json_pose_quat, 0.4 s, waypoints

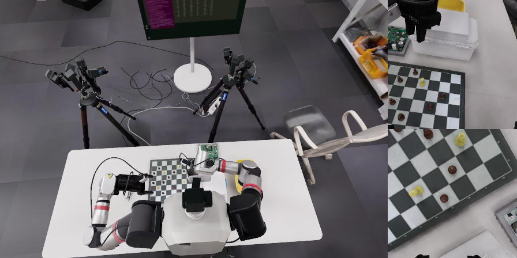R 318 -10 166, 11 17 -98, 84 -55 0, 27. L 215 249 293, 1 -85 -53, -98 -10 15, 86. Camera -90 7 1497, 48 -2 -88, -6 -100 -1
{"right": {"position": [0.318, -0.010, 0.166], "rotation": [0.047, -0.875, -0.475, -0.088], "gripper": 0.027}, "left": {"position": [0.215, 0.249, 0.293], "rotation": [0.370, 0.672, -0.559, 0.313], "gripper": 0.086}}

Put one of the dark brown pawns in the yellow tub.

{"right": {"position": [0.319, 0.019, 0.085], "rotation": [0.052, -0.873, -0.477, -0.088], "gripper": 0.030}}
